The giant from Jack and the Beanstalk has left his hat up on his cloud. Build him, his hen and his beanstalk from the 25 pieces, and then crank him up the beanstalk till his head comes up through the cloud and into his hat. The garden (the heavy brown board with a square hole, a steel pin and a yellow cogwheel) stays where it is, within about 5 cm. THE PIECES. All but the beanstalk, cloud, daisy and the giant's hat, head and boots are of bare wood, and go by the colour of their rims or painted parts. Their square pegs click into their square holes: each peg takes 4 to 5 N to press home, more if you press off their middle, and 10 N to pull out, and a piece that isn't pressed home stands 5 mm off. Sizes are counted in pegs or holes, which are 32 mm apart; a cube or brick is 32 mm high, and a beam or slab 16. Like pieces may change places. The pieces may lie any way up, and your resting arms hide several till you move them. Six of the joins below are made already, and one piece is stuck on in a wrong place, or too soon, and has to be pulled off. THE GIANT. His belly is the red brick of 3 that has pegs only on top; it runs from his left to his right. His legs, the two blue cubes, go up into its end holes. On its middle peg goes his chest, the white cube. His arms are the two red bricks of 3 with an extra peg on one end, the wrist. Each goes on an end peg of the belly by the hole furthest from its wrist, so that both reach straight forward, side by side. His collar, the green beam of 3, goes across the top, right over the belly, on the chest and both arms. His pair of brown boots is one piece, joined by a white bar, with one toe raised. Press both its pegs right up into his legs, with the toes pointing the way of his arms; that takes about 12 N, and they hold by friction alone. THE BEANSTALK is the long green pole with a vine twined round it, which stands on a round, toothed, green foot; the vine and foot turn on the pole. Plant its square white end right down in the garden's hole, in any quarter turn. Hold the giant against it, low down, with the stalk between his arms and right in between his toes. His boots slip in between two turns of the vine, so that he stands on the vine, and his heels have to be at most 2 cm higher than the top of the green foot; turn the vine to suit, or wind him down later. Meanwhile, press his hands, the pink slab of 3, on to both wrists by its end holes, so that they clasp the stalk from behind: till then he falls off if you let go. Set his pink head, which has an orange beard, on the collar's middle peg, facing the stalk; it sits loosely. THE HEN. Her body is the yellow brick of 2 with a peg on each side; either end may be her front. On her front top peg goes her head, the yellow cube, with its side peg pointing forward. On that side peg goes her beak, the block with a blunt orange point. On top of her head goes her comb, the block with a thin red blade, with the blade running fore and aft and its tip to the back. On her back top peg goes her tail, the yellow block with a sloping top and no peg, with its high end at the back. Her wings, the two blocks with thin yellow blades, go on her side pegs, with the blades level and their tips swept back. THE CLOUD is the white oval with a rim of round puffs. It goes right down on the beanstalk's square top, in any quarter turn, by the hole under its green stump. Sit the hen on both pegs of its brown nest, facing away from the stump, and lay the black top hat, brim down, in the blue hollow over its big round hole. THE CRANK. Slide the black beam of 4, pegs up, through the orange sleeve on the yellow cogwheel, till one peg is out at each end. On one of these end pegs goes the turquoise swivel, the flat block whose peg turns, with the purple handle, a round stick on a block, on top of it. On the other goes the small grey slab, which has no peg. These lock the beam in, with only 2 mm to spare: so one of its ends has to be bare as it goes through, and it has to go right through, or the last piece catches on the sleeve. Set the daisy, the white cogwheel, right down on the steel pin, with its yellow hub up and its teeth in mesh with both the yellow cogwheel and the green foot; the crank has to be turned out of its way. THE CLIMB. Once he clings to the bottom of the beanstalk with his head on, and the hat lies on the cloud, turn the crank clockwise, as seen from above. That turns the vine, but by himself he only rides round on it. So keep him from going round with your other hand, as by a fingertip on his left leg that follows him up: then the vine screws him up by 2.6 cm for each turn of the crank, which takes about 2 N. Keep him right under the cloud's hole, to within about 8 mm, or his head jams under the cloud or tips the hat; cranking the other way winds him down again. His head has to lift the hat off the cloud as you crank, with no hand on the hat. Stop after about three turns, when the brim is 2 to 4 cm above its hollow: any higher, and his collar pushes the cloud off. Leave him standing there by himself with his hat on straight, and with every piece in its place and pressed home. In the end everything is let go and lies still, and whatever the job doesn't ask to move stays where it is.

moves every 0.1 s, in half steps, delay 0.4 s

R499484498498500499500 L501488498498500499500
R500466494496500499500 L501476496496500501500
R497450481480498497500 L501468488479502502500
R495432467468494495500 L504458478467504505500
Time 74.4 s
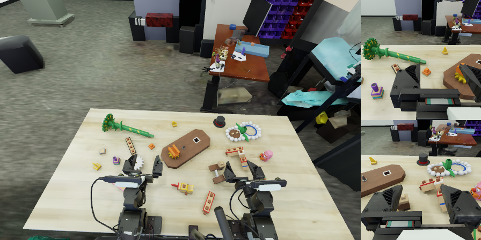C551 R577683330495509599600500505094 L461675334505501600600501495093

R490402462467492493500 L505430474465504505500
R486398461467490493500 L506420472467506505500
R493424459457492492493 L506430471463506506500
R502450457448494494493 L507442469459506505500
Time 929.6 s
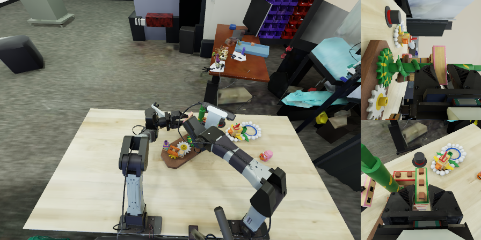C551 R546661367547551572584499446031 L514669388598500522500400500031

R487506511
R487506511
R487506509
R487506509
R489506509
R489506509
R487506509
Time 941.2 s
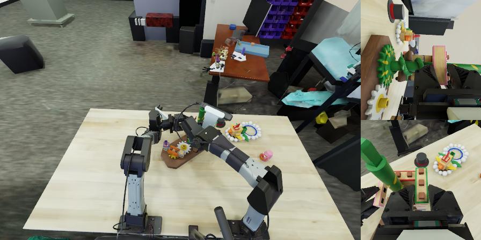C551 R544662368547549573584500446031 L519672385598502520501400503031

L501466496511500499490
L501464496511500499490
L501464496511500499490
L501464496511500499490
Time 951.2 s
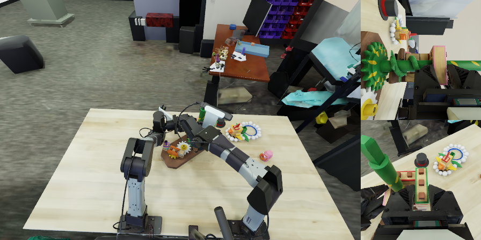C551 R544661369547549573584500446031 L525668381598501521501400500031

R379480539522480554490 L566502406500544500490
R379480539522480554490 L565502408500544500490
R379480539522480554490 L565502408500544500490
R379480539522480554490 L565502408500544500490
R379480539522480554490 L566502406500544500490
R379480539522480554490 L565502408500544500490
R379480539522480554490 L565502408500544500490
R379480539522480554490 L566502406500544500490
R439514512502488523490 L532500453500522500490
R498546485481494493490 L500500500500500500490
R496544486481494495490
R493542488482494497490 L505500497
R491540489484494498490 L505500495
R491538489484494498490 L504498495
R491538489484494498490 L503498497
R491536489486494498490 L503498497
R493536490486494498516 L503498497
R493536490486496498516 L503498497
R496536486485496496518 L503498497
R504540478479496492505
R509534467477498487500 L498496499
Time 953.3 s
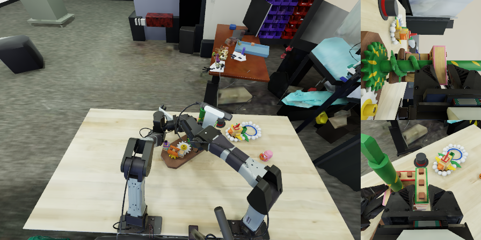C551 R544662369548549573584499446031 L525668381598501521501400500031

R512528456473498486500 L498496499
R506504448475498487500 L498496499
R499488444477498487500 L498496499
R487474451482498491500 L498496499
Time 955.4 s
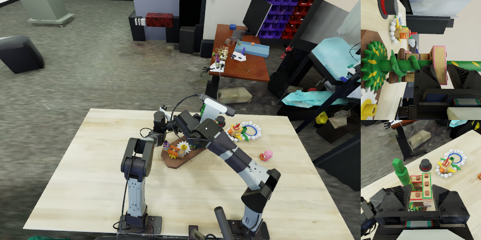C551 R539643363546546576584507445049 L526668380598501520501400500031

R496524493490498497500
R496520493492498498500
R498514493494498500500
R498514493494498500500
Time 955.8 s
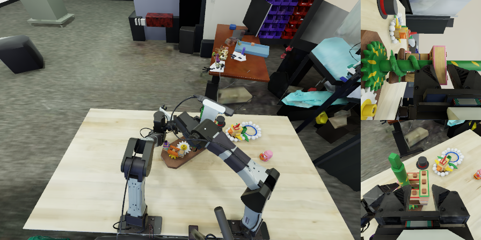C551 R539646362547549574584501446049 L526668380598501520501400500031

R498514493494498500500
R498514493494498500500
R498512493494498500500
R497512495
R499508496
R499506496
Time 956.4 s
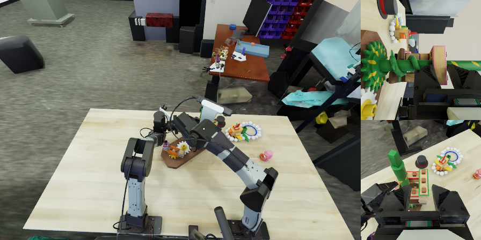C551 R539647362547549573584499446049 L526668380598501520501400500031

R499506496
R501506496
R501506498 L500500500
R501504498
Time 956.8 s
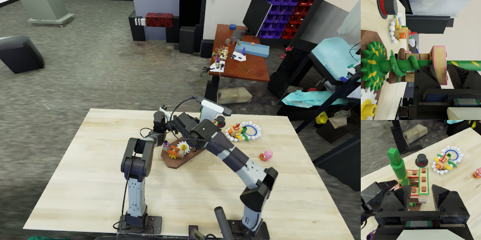C551 R539648362547550572584499446049 L526668380598501520501400500031

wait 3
L500500500500500500521
L500500500500500500521
L500500500500500500519
L499504502
L498506506
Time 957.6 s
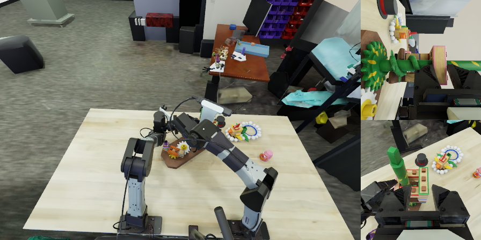C551 R539649361547551572584498446049 L526668380598501520501400500031

L500508506
L499508502499498502507
L500506500499500502507
L493508494499502502500
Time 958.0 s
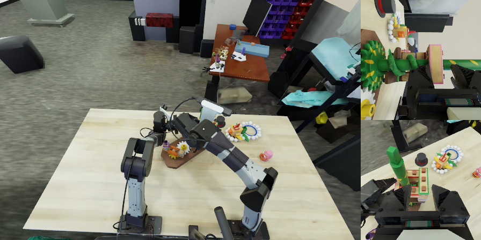C551 R539649361547551572584498447049 L526667379598500519500400499050

L487508488499506502500
L476510491498502501500
L466514495
L461514497498496501500
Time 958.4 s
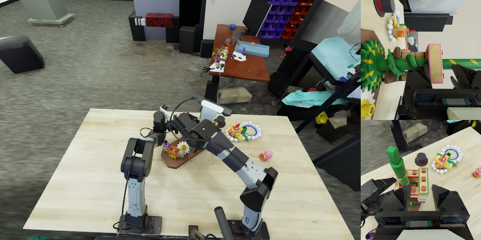C551 R539649361547551572584498447049 L526667379598500517500400499057

L462514502497494503500
L468514503497492503500
L472514505495492503500
L474520505493490502500
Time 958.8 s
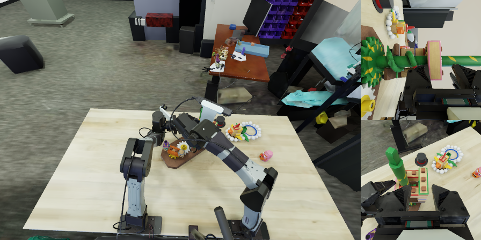C551 R539649361547551572584498447049 L524666377599499514500400498057

L476532506491490502500
L477536508489490503500
L481534509491492504500
L485530508491494502500
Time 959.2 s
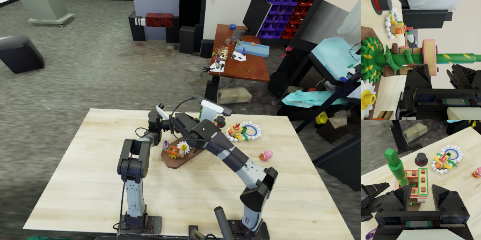C551 R539649361547551572584498447049 L520664377599499515499400496057

L490530506491494502500
L492530506491494502500
L492532506489494503500
L492532506489494503500
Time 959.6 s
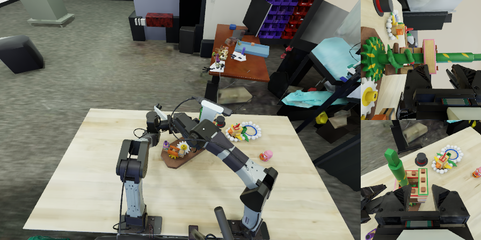C551 R539649361547551572584498447049 L518664377599499517500400496057

L492532506489494503500
L492534506489494503500
L492532506489494503500
L492532506489494503500
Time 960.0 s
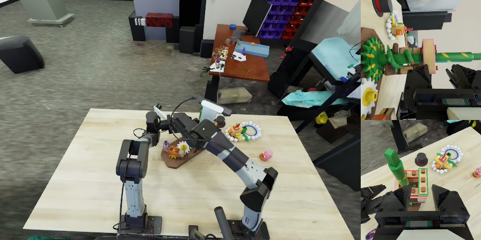C551 R539649361547551572584498447049 L518664377599499517499400495057

L492532506489494503500
L492532506489494503500
L492532506489494503500
L492530506489494503500
L494524507491494502500
L498514506494496500500
L498508506
L498506506
L498508506
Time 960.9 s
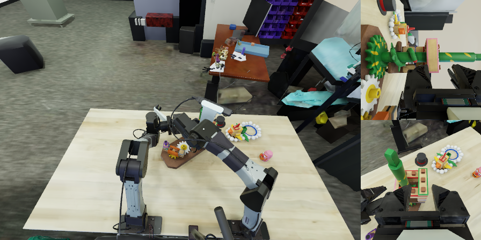C551 R539649361547551572584498447050 L517666377599500517500400498057

L498508506
L498506506
L500506506
L498506506
L498506506
L498506506
R515498498496500499500 L494492507499494502500
R532498498490500499500 L490478507499492502500
R554502486471488500500 L469472522487476509500
R576504474453476504500 L452470538475462514500
R603484460454472508500 L438454535478456519500
R615466451460470510500 L434442527483458522500
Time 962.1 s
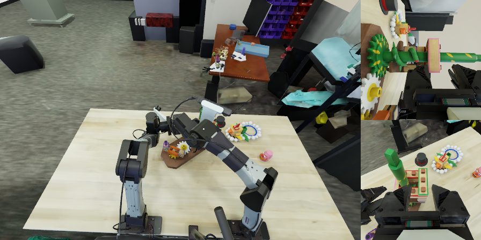C551 R539649361547552572585497447050 L517667377598501518501400499057

R614456441467468507500 L433436508489462524500
R607460437469464506500 L434432492491466524500
R593466426474458503500 L435442473491468526500
R585468420476454504500 L434450461488470528500
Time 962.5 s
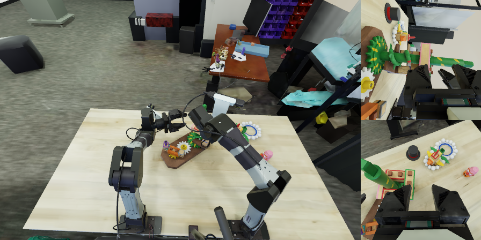C551 R553650360543565563587489452050 L510659380594508534506400507057

R571460410485448502500 L435460442488472530500
R559452407493444502500 L436464430487472532500
R545454413501440498500 L437472412486474534500
R536458425504438493500 L440476402486476536500
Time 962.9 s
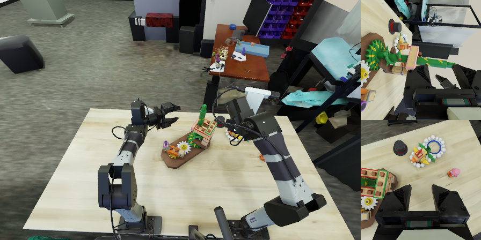C551 R575641351535574558591487462050 L499645378585518550515402509057

R527496470497436489505 L435480399491474541500
R521530512487434488505 L431482400497474547500
R519576557477428494508 L427496413508474560500
R519600586473424501506 L425506427515476571500
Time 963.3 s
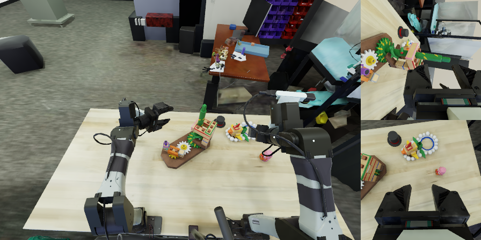C551 R591633336524576560597487478050 L489636366573531561528405514057

R528610593479424507508 L429528441518484584500
R533606590489424511506 L431544450516492592500
R541600578501426517508 L432554454512498597500
R545594571511428522506 L434566453509502600500
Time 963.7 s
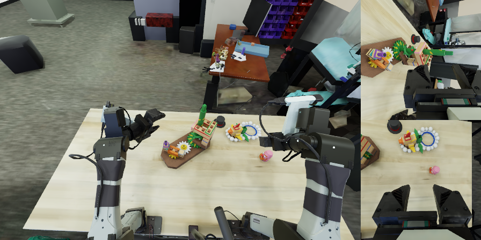C551 R600639333514581556598481502057 L479630350556542571547413515057

R550596560522430527508 L433564450505504601500
R552598552529434529506 L432558448503506601500
R558598537539440530506 L443544453504510590500
R563596528546446529500 L454538456503514580500
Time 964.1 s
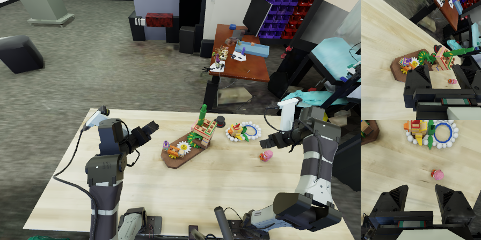C551 R611659343494590544594491532067 L470632340532551580578438508057

R567596506546458528500 L471532469500514558500
R569598492542468526500 L485524481498514543500
R547578486534478520500 L493518494497510526500
R527556491529484516500 L496514505496506515500
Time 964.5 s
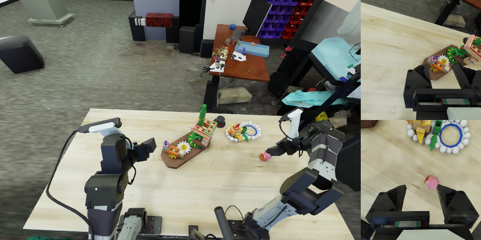C551 R625678346472585544585501553076 L462639330511556582597478502057

R501520504523488513500 L498516508493502509500
R483498516520490512500 L498512508495502505500
R476490518515494513500 L500510508495500505500
R477490516513498514500 L502510509
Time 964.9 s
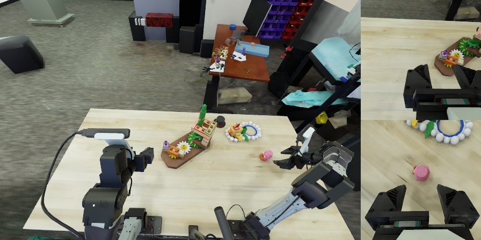C551 R640697341459577549578502562076 L460640325505554584600498495057

R479490515511500513500 L502510509
R477490514510500515500 L500508508
R478490512510500515500 L499508510
R476490512510500515500 L499508510
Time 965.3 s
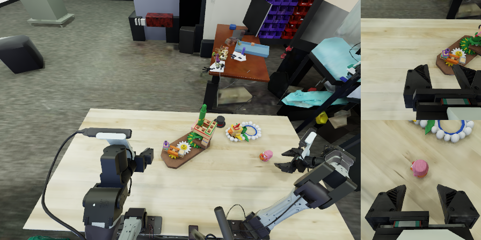C551 R642699340458575551576498565076 L460641325505555584600500494057

R476492512510500515500 L499508510
R476492512508500515500 L499508510
R476492512508500515500 L502508509
R476490512508500515500 L502508509
R476490512508500515500 L499508510
R478490512508500515500 L499508510
R478490512508500515500 L502508509
R476490512508500515500 L504508509
R476490512508500515500 L502508509
R476490512508500515500 L501508511
R478490512508500515500 L502508509
R476490512508500515500 L501508511
R478492511508500515500 L499508510
R479494509506500514500 L501508511
R479494509506500514500 L502508509
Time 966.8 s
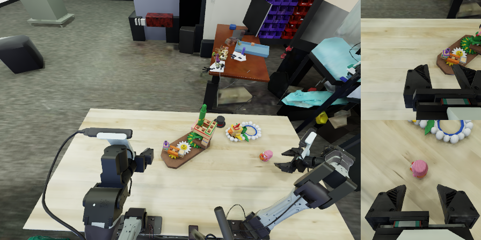C551 R642699340458574552575497566076 L460641325504555583600501495057

R479496507504500514500 L504508509
R479496507504500514500 L501508511
R470500512508500517500 L501508511
R461504520509500521500 L501508511
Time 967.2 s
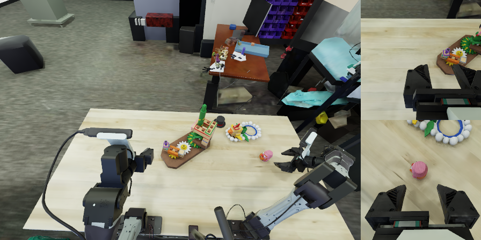C551 R641698341457573553575497566076 L460641325504555583600501495057

R464514533512500518500 L502508509
R475520545512502510500 L501508511
R483518539510504507500 L502508509
R482518534508504508500 L500506508
R481514532508504508500 L500506506
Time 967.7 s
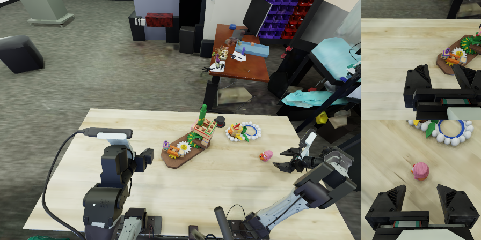C551 R640699341455572553575498566076 L460641325504555583600501495057

R480510528507504510500 L500506506
R475510524505502512500 L502506507
R476506520505502512500 L500506506
R474506518504502514500 L500506506
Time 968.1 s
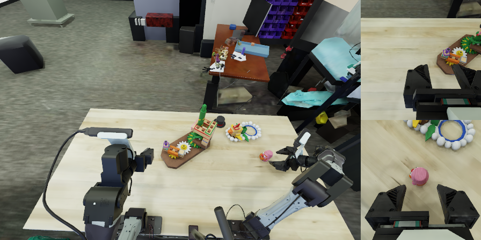C551 R638703345456571554575496566076 L460641325504555583600501495057

R471508515504502514500 L500506506
R473504513504502514500 L500506506
R471504513503502513500 L500506506
R473502513503502513500 L500504506
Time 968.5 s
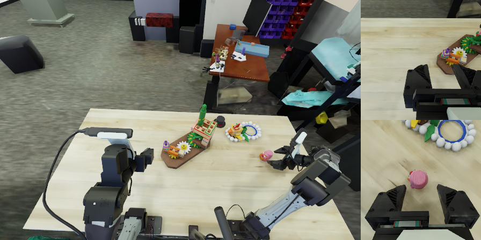C551 R637706348456571555575496566076 L460641325504555583600501495057

R474500511503502513500 L500504506
R479498509503502513500
R481496507503502511500
R483494508503502511500
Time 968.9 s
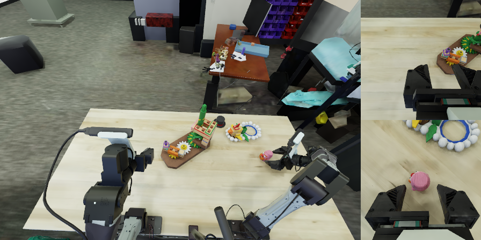C551 R635708348455571554575497566076 L460642326504556583600501495057

R483494508503502511500
R481494507503502511500
R483494508503502511500
R483494508505500512500
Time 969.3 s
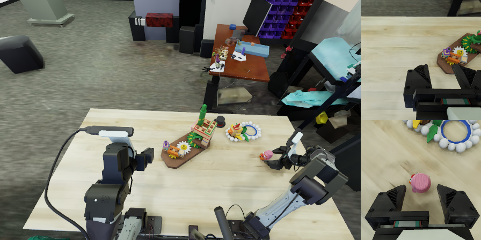C551 R634708349455571554575498566076 L460642326504557582600501495057

R482494505505500512500
R481494507503500511500
R481494507503500511500
R484494506505500512500
R484494506505500512500
R481494507505500512500
R482494505503500511500
R482494505503502511500
R484494506503500511500
R481494507505500512500
R484494506505500512500
R482494505505500512500
R482494505503500511500
R481494507503500511500
R484494506503500511500
R484494506505500512500
R484494506505500512500
R486496506504500509500
R488496507502500507500
R488496507502500507500
R488496507502500507500
R488496507502500507500
R488496507502500507500
R488496507502500507500
R488496507502500507500
R490496506502500507500
R491496504502500507500
R493498504502502507500
R493498502502502507500
R493498502502502507500
R493498502502500507500
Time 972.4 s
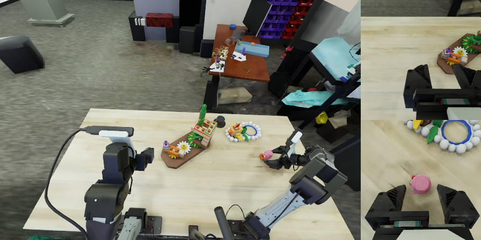C551 R633708349454571554575498566076 L460642326504557582600501495057

R493498502
R496500501
R496500501
R496498501
R496498501
R496496501
R496496501
R496496501
